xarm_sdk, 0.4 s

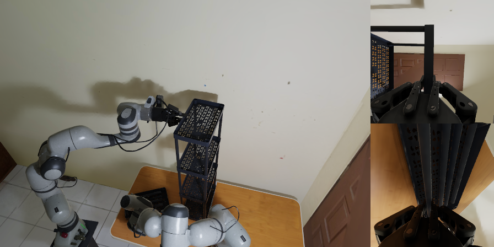R 223 12 42, 45 -24 -86, 86 37 35, 16. L 337 -201 771, -4 -100 0, 0 0 100, 28. Camera -585 -351 1545, 74 12 -66, 15 -99 -1
right.set_servo_cartesian([223.0, 12.3, 42.5, 158.2, 21.7, 104.7])
right.set_gripper_position(152)
left.set_servo_cartesian([336.7, -200.8, 771.0, 89.9, -0.2, -2.2])
left.set_gripper_position(269)

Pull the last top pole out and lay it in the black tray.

right.set_servo_cartesian([228.4, 10.8, 32.6, 158.3, 21.7, 104.8])
right.set_gripper_position(0)
left.set_servo_cartesian([336.8, -200.7, 771.1, 89.9, -0.2, -2.2])
left.set_gripper_position(2)
